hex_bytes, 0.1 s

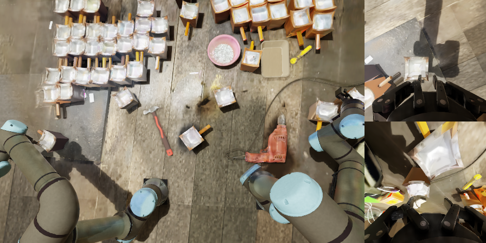R 620 1009 184, 46 74 48, -72 0 69, 87. L -909 982 -33, 0 100 1, -51 1 -86, 36. Camera 1180, -13 99 8, 99 13 0

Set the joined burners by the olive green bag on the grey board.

81A8058408008008007AB800800800800800800987
